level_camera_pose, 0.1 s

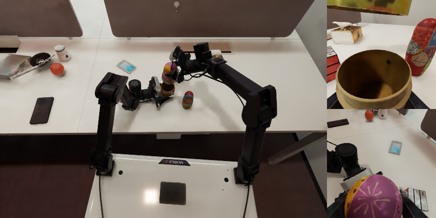R 41 668 616, -80 51 31, 35 -1 94, 64. L 33 825 603, 96 9 26, 26 -1 -97, 73. Camera 866, 1 86 51, 100 -1 0
R510667404420551531535499594064 L508706401596509526526499403073

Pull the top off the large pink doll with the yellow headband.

R521664412420552531536500593052 L508707401596510527527499404058
